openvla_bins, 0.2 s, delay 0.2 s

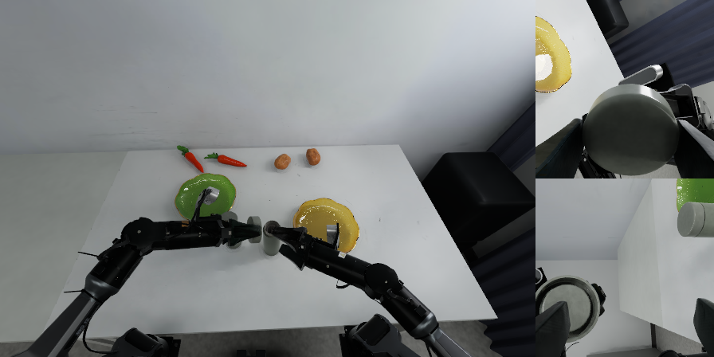R 34 152 583, -86 -25 44, 19 64 74, 87. L -39 117 544, 93 3 37, 36 -19 -91, 60. Camera 854, 0 -64 -77

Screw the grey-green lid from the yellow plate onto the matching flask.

128 138 150 142 151 118 224 128 130 135 100 116 125 49
